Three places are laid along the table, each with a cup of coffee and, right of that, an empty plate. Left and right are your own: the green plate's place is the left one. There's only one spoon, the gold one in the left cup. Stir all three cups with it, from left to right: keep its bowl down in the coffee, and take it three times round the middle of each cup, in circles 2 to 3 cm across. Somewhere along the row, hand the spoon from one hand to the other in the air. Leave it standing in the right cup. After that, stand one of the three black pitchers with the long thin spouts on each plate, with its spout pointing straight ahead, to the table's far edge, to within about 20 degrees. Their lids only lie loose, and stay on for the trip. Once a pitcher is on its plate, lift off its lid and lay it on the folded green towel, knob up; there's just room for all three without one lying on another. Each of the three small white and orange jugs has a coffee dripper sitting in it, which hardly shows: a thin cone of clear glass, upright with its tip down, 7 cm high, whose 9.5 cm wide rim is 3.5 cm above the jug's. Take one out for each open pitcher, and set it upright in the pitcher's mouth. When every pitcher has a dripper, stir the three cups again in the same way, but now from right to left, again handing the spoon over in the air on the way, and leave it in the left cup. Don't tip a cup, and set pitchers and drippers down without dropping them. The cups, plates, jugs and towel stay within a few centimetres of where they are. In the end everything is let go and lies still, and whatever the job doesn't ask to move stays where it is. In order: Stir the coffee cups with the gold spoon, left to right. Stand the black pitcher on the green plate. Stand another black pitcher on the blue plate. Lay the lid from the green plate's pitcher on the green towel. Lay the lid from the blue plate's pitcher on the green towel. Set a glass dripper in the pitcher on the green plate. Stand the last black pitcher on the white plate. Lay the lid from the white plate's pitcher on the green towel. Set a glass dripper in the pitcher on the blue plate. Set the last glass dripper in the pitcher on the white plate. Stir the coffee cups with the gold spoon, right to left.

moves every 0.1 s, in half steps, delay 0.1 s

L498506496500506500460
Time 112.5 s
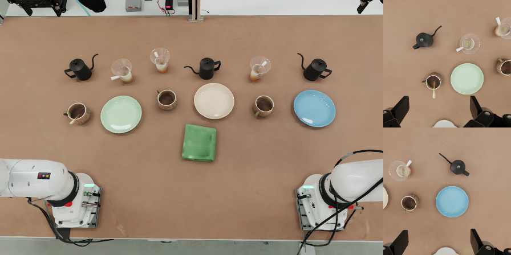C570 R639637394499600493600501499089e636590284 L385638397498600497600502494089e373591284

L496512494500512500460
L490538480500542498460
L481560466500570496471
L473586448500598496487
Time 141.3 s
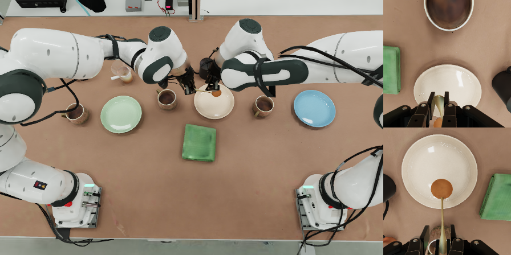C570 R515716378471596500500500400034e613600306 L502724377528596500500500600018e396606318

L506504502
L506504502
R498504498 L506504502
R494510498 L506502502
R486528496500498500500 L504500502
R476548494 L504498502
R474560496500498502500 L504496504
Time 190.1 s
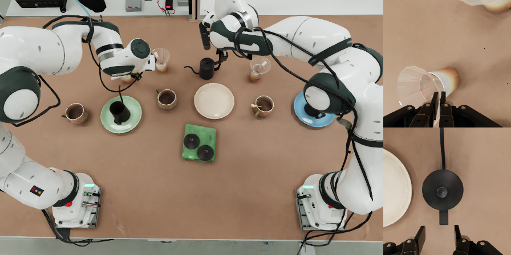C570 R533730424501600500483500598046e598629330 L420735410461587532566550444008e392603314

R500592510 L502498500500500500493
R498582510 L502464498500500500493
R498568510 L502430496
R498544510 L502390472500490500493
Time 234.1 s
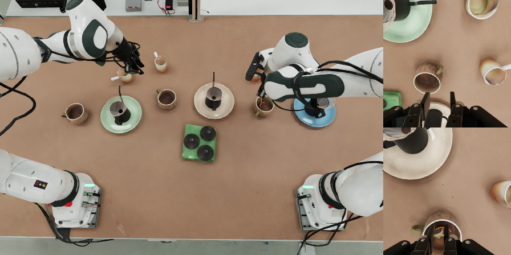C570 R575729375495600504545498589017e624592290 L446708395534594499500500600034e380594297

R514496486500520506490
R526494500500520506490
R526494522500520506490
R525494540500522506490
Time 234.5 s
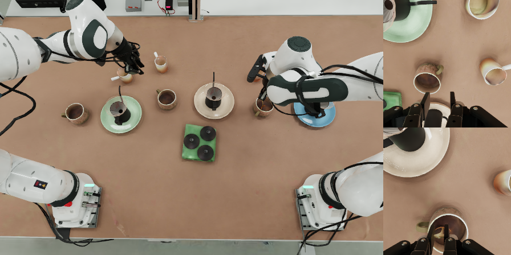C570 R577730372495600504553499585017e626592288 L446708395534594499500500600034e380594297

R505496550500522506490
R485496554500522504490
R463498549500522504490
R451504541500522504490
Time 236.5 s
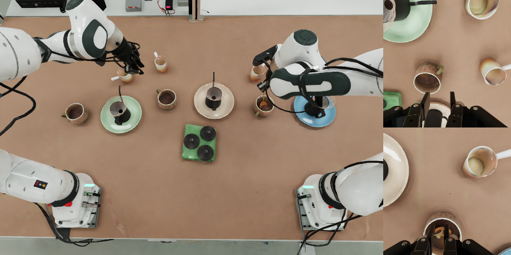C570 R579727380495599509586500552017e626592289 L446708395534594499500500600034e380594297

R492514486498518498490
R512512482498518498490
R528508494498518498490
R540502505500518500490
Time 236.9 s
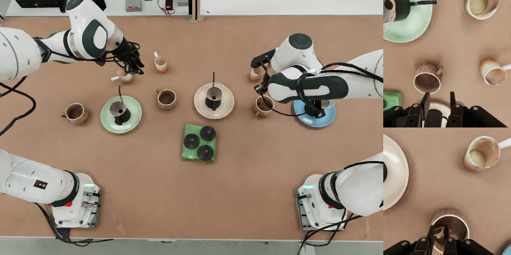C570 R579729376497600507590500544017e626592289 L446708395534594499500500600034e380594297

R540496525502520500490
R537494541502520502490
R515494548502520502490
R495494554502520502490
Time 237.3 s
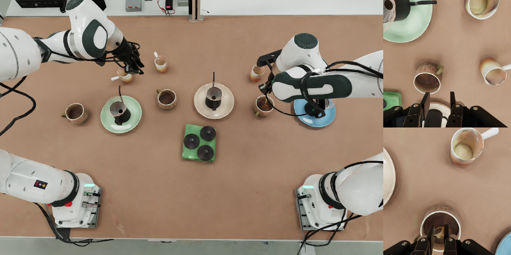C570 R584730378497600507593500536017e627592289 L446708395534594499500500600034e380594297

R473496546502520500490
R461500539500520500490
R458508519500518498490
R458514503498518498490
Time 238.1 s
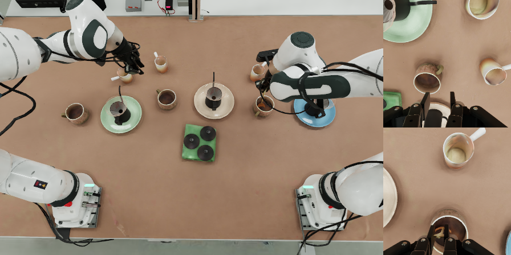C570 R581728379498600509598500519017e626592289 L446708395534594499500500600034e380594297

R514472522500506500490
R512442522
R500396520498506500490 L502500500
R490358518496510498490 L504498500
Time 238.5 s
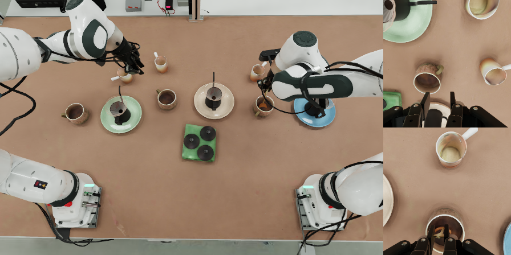C570 R583726379498600509599500516017e627592288 L446708395534594499500500600034e380594297

R458344525492532498490 L530488492
R428348529488552500490 L558478483
R392392534482574500490 L604460470
R367436538474588504490 L637442462
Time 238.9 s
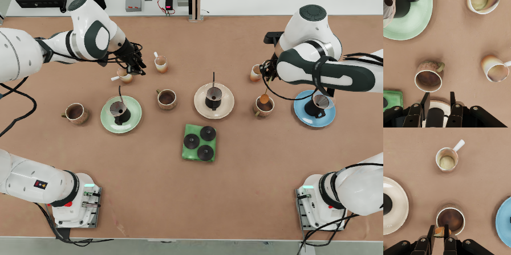C570 R579704381500600506600500498017e631590281 L450708393534594499502500600034e381594296

R351480536470598510490 L661428458
R341510536466602515490 L671424457
R338526530468604516490 L671426457
R336526520468604518490 L669430459498494502500
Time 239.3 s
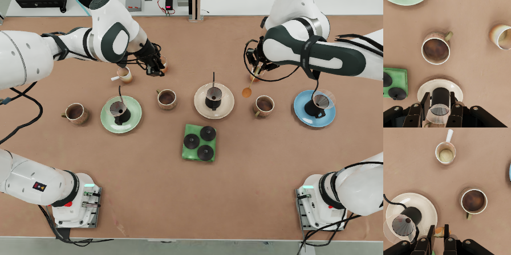C570 R562696383496600497586502450017e625592287 L473698385535594501502498600034e384594295

R334520504472604522490 L660450466494494502500
R334512494476602526490 L654468472494496502500
R330508485482602530490 L624508486492496504500
R330510477486600530490 L598540499492496504500
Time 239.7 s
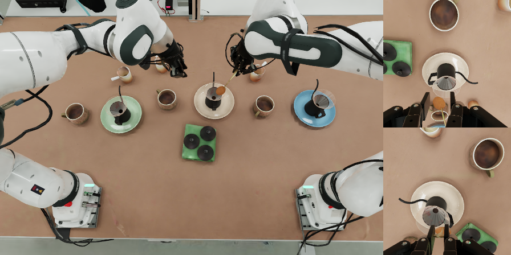C570 R541699382483598492547501412017e619594294 L495689378536593503502497600034e388595296

R354512474490584526490 L566554509492496504500
R380516474492568522490 L546554515494494502500
R422516485494542516490 L532534518496494502500
R452512497494524512490 L524516514498494502500
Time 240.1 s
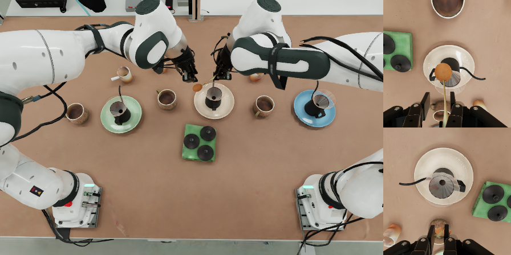C570 R522699378470595500508502400017e616595293 L503696377534594500503499600034e393598302

R472510506494512508490 L520500510498494502500
R478506508496508508490 L518494508498494500500
R478506508496506508490 L516496508498494500500
R478508508496504506490 L516498506498494502500
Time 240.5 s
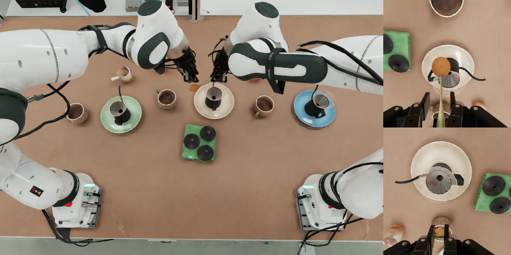C570 R520699377468595501501501400017e616595292 L504698378535594500502499600034e394599304

R482510508 L514500506
R486510508 L510502504
R486506508 L504504504
R488502506 L498504502
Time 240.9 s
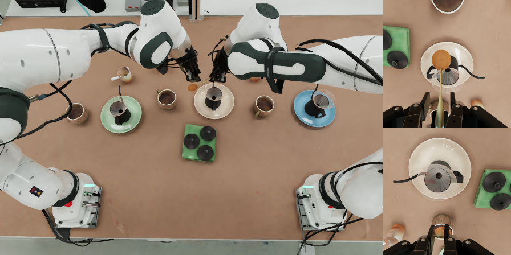C570 R519700377467594500499500400017e615595293 L506697378535594500500500600034e395599305

R490498506 L494502502
R494496504 L494498498
L496498498
L498498496
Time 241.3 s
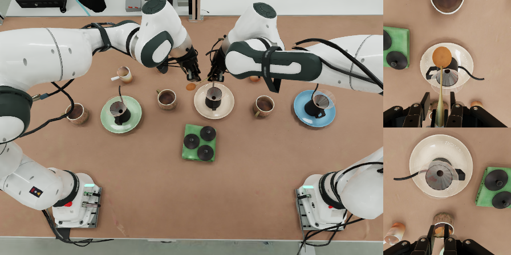C570 R517700378466594500499500400017e614596294 L506698379534594500500500600034e396600306

R504500496 L498498496
R504500496 L498498496
R504500496 L498498498
R504500496 L496498498
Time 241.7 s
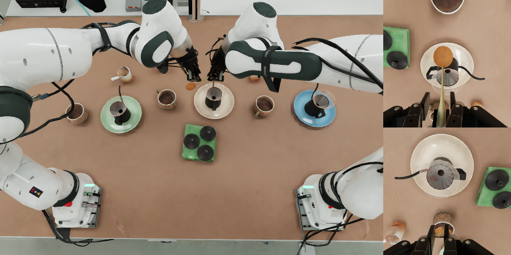C570 R517700379466594500500500400017e614596294 L506698378534594500500500600034e396600306

R504500496 L496498498
R504500496 L496498498
R504500496 L496498498
R502498496 L496498498
R502498498 L496498498
L496498498
L496498498
L496498498
hold
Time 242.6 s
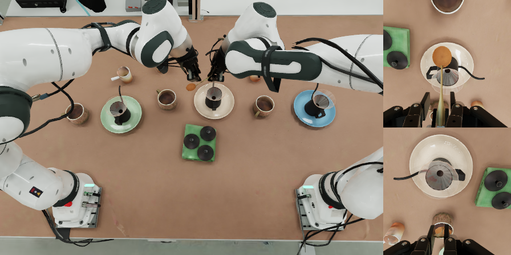C570 R517701378466594500500500400017e614596294 L506697378534594500500500600034e396600305

hold
hold
L498504500
L498504500
L498502500
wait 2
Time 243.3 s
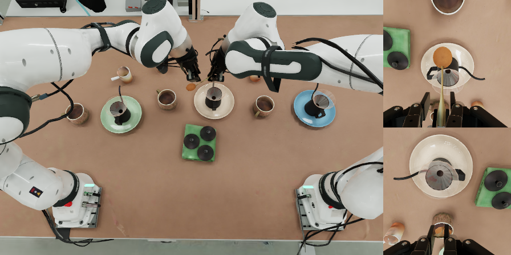C570 R517700378466594500500500400017e614596294 L506698378533594500500500600034e395600305

hold
L502506500
L504512500
L512530502500502498500
L522546504
L530556506
L536562507
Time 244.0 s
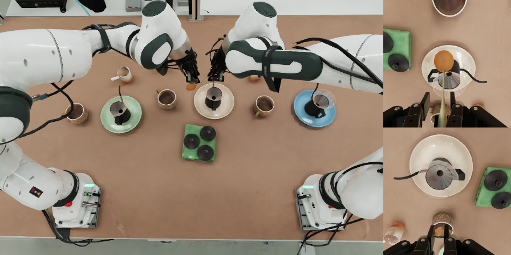C570 R517700378466594500500500400017e614596294 L505700377533594499500501600034e396600306

L538556507
L536544507
L532528508
L528516508
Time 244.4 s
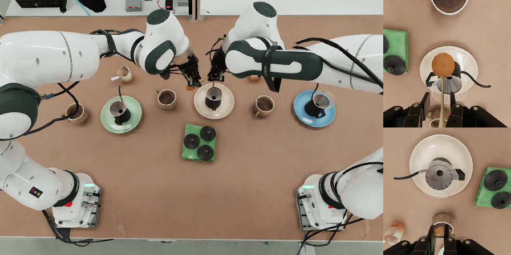C570 R517700378466594500500500400017e614596294 L507707377533594499501501600034e398602308

L526508508
L526506510
L526506510
L526506510
L524508508
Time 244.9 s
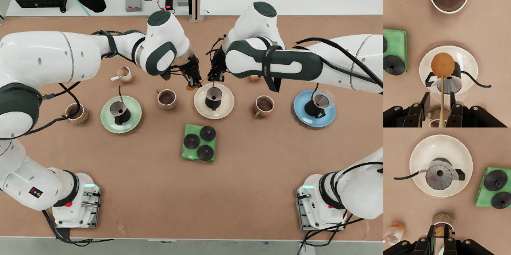C570 R517700378466594500500500400017e614596294 L508708377533594499501501600034e398602309

L520508508
L514506506
L508502506
L502498504
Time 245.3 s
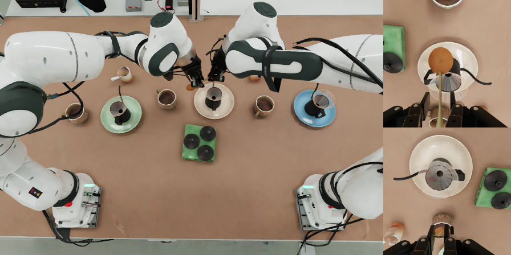C570 R517700378466594500500500400017e614596294 L510709378534594499501500600034e399604310

L498496500
L496496498
L494498496
L494498496
L494498496
L494498496
L494498496
L494498496
L494498496
L494498496500500500466
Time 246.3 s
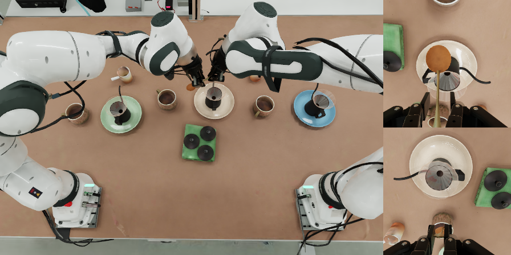C570 R517700378466594500500500400017e614596294 L511709379535594499501500600034e400604311

L494498496500500500466
L494498496500500500467
L494498496500500500483
L494498500500500500495
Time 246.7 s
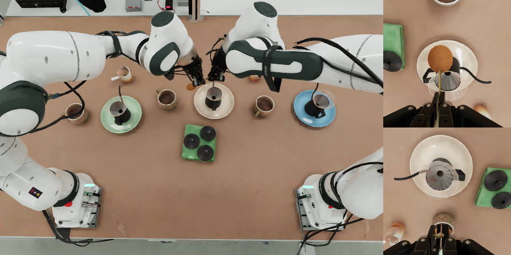C570 R518700378466594500500500400017e614596294 L511709378535594499501500600006e400604311

L494500500500500500495
L494500500500500500495
L496500500
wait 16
R502502502500500500523
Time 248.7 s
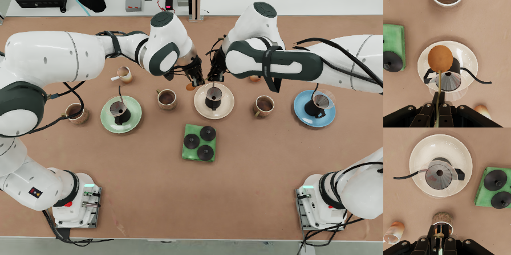C570 R517700378466594500500500400017e614596294 L511709378534594499501501600006e399604310

R502502500500500500523
R502502500500500500523
R498500500500500500512
R490494500 L514498490
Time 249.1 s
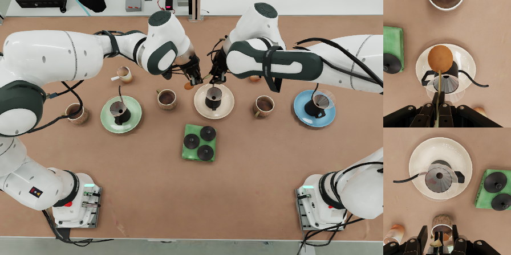C570 R519701378467594499500499400040e614596294 L508709380534594500500501600006e399603311

R488492498 L518498488
R488492500 L516498490
R488492500 L514500494
R488492500 L510500498
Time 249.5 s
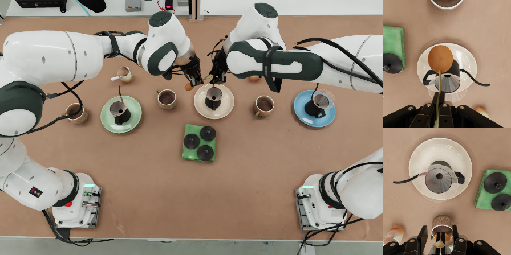C570 R519701378467594499500499400040e614596294 L509709378534594499501501600006e399603310

R490494500 L506500502
R494496500 L504500506
R498498500 L502500506
R502498500 L502500506
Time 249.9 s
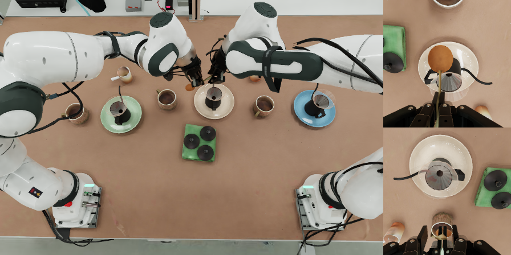C570 R517700378466594500500500400040e614595294 L510709378534594499501500600006e399603310

R516466500 L502500506
R532434500 L502500504
R580402499500496496500 L504500504
R626380498500494492500 L504500502
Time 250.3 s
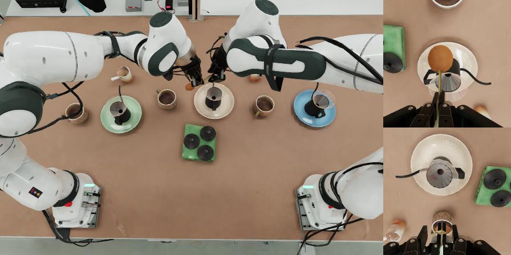C570 R518696378465594500501500400040e616595292 L510709378534594499501500600006e399603310

R674402499502488486500 L494504498500510496495
R702434495504484482500 L482510494500518492495
R712480489504480478500 L454522487498538484495
R656508486502486482500 L448524489498536486495
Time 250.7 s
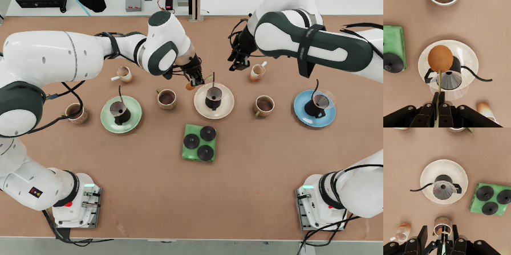C570 R539680380470595499506500400040e626591284 L510708378537593497508500600006e398603311

R650524482502484482500 L422532481496548482495
R598522485502488486500 L434522481498536486495
R606522486502488486500 L416526471492552482495
R578514489500490490500 L432518469492542488495
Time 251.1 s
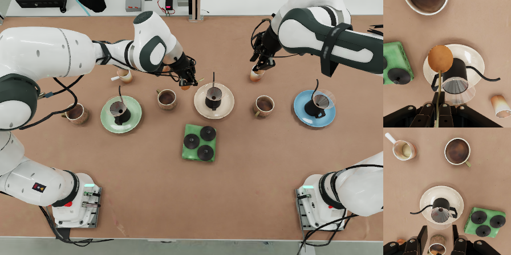C570 R558681379477597498512500401040e632590278 L502713378544589487530499596006e394603313

R596512489500488488500 L412522467490558480495
R580508489502490490500 L396530470484572476495
R568506489502492490500 L378540472478586472495
R546504487502494494500 L382544484472582474495
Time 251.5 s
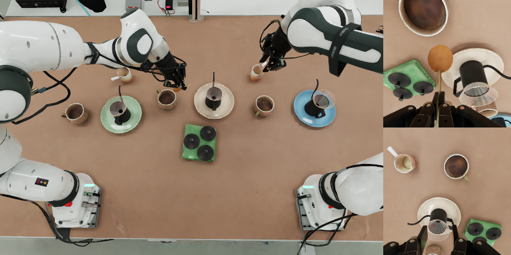C570 R568683379480598497515500401040e634590276 L488716374545583468559499581006e389604317

R532504488500496494500 L400540497470576476495
R526506490 L438532505478556484495
R526506490 L468524506484538490495
R526506492 L490514504492520496495
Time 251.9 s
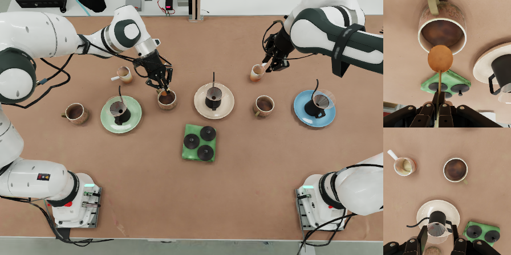C570 R569683379481598497516500401040e635589275 L473721373539573444583499556006e384611328

R526506492 L494504498496512500495
R522504494 L492498496498508502495
R516500494 L490494494500508504495
R508498496 L490496494500506504495
